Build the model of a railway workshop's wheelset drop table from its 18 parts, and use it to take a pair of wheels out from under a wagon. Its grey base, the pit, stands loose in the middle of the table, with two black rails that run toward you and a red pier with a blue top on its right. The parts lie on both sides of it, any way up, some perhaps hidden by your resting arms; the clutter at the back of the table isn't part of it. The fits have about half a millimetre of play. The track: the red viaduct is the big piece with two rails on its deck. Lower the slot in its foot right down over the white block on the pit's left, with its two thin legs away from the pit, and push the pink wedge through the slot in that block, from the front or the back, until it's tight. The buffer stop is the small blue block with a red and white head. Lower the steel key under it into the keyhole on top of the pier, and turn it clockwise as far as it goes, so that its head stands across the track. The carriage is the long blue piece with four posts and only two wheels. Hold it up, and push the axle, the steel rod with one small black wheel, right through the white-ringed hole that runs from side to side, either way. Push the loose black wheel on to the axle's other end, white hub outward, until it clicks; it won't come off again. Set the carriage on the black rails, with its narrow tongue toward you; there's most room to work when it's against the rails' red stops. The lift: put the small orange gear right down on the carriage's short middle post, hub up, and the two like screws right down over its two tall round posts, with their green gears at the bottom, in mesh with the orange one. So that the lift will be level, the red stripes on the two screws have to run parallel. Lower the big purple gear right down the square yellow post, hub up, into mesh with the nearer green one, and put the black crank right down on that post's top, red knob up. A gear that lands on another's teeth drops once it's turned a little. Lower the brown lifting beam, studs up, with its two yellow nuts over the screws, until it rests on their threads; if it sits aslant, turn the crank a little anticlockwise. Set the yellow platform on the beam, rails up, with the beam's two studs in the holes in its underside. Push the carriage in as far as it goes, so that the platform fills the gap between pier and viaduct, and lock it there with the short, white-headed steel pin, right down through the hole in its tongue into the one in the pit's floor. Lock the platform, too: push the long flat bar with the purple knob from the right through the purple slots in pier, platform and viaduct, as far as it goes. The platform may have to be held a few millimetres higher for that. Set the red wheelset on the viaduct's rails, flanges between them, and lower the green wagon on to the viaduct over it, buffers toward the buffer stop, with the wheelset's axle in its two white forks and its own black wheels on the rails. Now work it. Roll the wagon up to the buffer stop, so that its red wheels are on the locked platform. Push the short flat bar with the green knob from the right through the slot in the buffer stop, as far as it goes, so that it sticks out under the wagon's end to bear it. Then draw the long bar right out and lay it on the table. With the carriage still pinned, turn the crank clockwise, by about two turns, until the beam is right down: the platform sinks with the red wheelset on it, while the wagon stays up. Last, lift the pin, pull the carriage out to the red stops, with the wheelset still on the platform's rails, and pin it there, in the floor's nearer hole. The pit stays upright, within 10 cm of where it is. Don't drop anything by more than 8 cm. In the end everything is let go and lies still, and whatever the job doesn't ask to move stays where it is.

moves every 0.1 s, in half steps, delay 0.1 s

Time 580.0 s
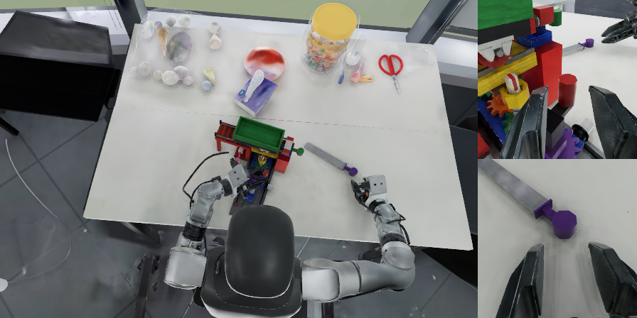C566 R601741335485553584598497519035e592687264 L526723332589516544544502410031e468724273

L511506507
L513506507
L511506505
L506504501
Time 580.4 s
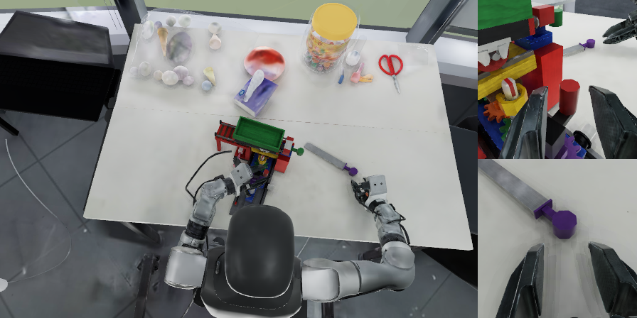C566 R601741335485553584598497519036e592687264 L528723333589516544544501410031e469724274

L502504502
hold
hold
hold
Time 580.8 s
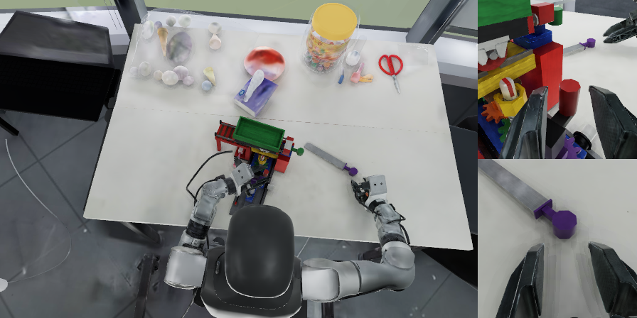C566 R601741335485553584598497519036e592687264 L528724333588516544544501410031e469724274

hold
L500500500498502500469
L500500500500502500469
L500500500498502500483
